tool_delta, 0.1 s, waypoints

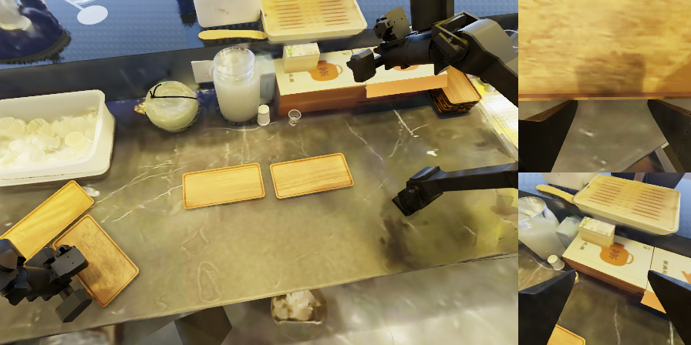R 267 449 535, -38 66 65, 86 -3 52, 86. L -478 717 12, 0 100 0, 76 -1 -65, 85. Camera 732, 0 91 42, 100 0 0

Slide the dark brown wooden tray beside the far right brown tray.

R500500500500500500500 L514508500500500495501
